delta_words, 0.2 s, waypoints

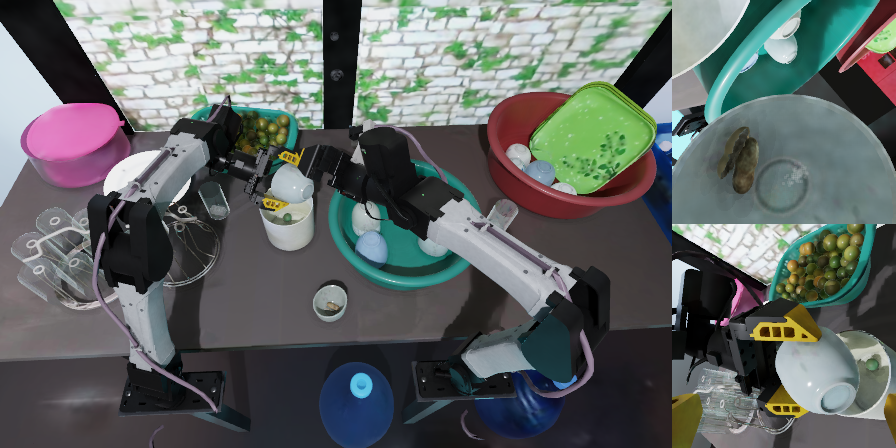R -23 543 483, -66 41 63, 65 73 21, 94. L -100 631 520, 90 43 -9, 37 -62 69, 81. Camera 854, 0 84 55, 100 0 0

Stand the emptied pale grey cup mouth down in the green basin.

R left 13 down 18 away 7 tipnear 1 tipright 1 close 1 L left 1 up 9 away 3 tipnear 11 ccw 3 tipright 6 close 41
